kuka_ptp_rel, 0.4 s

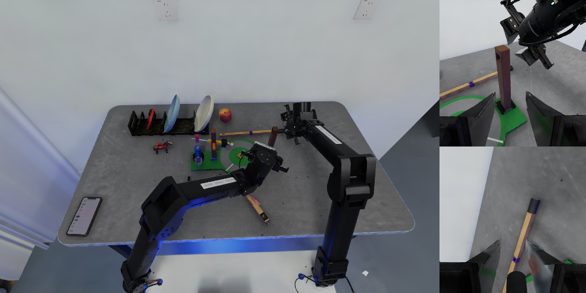R joints 3 116 95 -20 2 76, 571 -277 148, 74 0 -67, -64 -28 -71, 30. L joints -57 120 88 12 -27 -7, 393 -166 183, 83 -47 -31, -50 -87 -1, 37. Camera -106 49 832, 63 -3 -78, -4 -100 1

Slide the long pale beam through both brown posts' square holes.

R: PTP_REL {A1 -2.97, A2 5.77, A3 -0.22, A4 4.06, A5 -3.27, A6 7.20}
R: GRIP(28.6)
L: PTP_REL {A1 -0.08, A2 0.16, A3 0.16, A4 -0.02, A5 -0.08, A6 -0.03}
L: GRIP(37.5)
